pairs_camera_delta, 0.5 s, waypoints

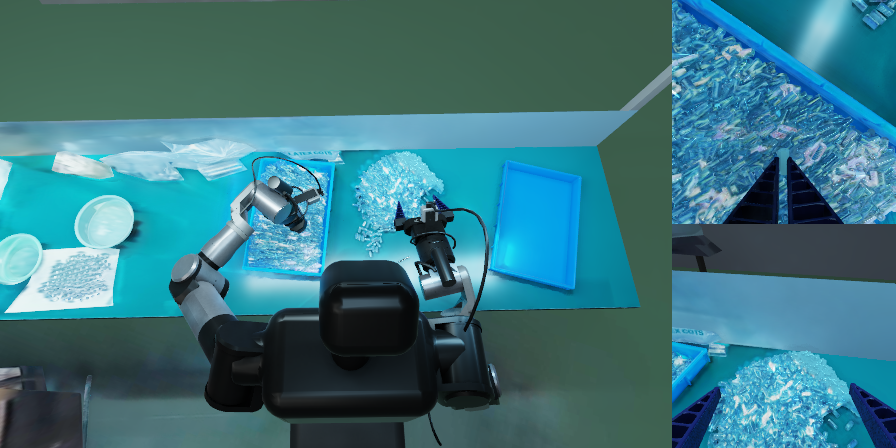R 241 -70 1195, -15 -81 57, 98 -17 2, 103. L -112 -13 1327, 30 15 94, 50 82 -29, 8. Camera 1345, 0 -34 -94

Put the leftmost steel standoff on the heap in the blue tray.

L: position x=-56 y=-13 z=+34 rotation rx=-0.1 ry=-0.3 rz=-0.7 grip=-8
